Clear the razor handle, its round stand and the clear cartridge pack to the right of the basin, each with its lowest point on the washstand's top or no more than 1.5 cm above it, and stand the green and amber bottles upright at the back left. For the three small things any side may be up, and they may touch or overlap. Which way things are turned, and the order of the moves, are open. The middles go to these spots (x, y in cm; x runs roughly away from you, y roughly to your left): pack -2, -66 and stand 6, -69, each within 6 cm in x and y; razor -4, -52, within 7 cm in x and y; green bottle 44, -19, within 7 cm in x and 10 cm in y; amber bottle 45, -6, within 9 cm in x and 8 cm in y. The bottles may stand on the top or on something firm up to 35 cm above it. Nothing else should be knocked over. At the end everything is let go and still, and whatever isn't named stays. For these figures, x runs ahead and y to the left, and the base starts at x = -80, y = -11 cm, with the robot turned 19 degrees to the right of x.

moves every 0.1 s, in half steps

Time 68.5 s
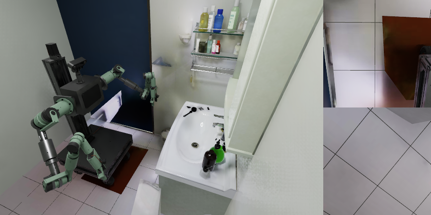C534 R408744408528596493534484407077e353729394 L481743619502600499467499405077e457720659 E500528

R500486500e500486500 L500486500e500486500 B500500499
R500474500e498474501 L498474501e498474501
R502468499e491466505 L500468500e492468501
R501466497e481462511 L499468498e484464501
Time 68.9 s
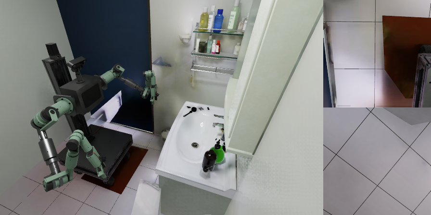C534 R408739409528596494534484408077e356725393 L481737619502600499468500405077e459716659 E500528

R499464498e479458512 L497464499e482460502
R500466500e474460515 L500466500e477462502
R500464500e474458515 L497466499e477460502
R499464498e477458512 L497466499e480462503
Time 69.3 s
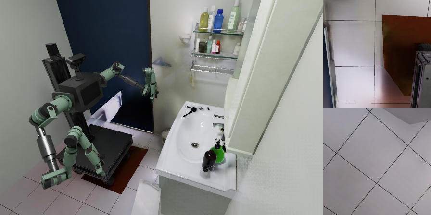C534 R408732409528596494534484407077e356718392 L481730619502600499468500405077e460709659 E500528

R502466499e472460516 L500468500e475462502
R500464500e470458517 L497464499e475458500
R499466498e475460513 L497466499e479462501
R499466498e479460512 L499466498e484462501
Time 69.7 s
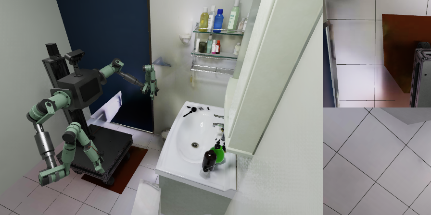C534 R408725408528596493534484408077e356711392 L481723619502600499468500405077e460702659 E500528

R500466500e476462515 L499468498e479462501
R500464500e476458515 L497464499e477460502
R499466498e479460512 L497464499e482462502
R500466500e474460515 L500466500e477462502
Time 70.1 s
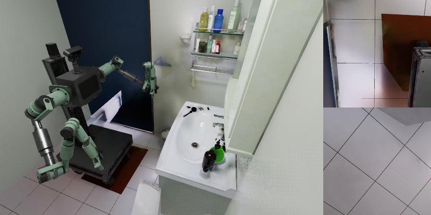C534 R408718408528596493534484407077e356704392 L481716619503600499468500405077e460695659 E500528

R500464500e474458515 L498466501e475460502
R499464498e477458512 L497466499e480462503
R499466498e482460508 L497466499e484462501
R502466499e477462512 L499466498e479462501
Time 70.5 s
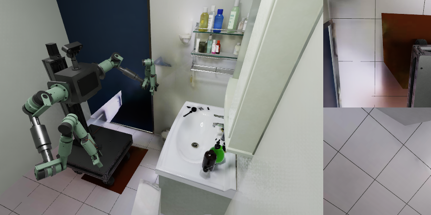C534 R408711408528596494534484407077e356697392 L481709619503600499468500405077e460688659 E500528

R500464500e477458514 L497464499e479460501
R500474500e481468511 L498474501e484470501
R502488499e476484515 L500490500e478486503
R499496498e479490512 Le482492502
